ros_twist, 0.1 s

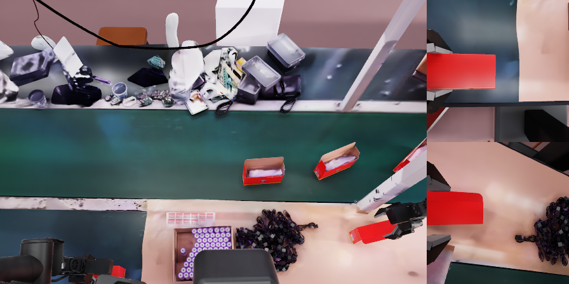R 296 -524 132, -10 38 -92, 97 26 0, 60. L 132 431 68, -1 -22 -98, -100 -1 1, 44. Camera 18 25 1304, 44 2 -90, 2 -100 -1

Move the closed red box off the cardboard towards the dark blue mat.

right_twist: {linear: {x: -0.005, y: -0.002, z: -0.003}, angular: {x: 0.00, y: 0.00, z: 0.00}}
right_gripper: {position: 0.059}
left_twist: {linear: {x: 0.000, y: 0.000, z: 0.000}, angular: {x: 0.00, y: 0.00, z: 0.00}}
left_gripper: {position: 0.039}
